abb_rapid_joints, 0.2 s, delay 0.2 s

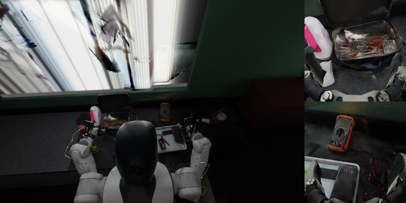R joints -85 -74 122 -128 -48 -26 59, 458 -350 203, 94 25 -22, 26 -96 2, 120. L joints 83 -86 -122 -126 52 -32 -63, 462 339 199, 93 -26 -27, -27 -96 1, 120. Camera -126 -67 1145, 65 -3 -76, -6 -100 -1
T_ROB_R: MoveAbsJ [-85.3,-74.5,122.1,-127.8,-47.9,-26.5,59.4], vmax, fine, tool0;
T_ROB_R: g_MoveTo 120.2;
T_ROB_L: MoveAbsJ [82.8,-85.6,-121.7,-126.4,51.8,-32.2,-63.2], vmax, fine, tool0;
T_ROB_L: g_MoveTo 120.2;

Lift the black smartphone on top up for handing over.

T_ROB_R: MoveAbsJ [-79.4,-69.8,116.8,-127.8,-48.2,-16.9,72.2], vmax, fine, tool0;
T_ROB_R: g_MoveTo 94.4;
T_ROB_L: MoveAbsJ [78.5,-81.0,-118.7,-128.4,49.4,-24.8,-76.2], vmax, fine, tool0;
T_ROB_L: g_MoveTo 99.9;
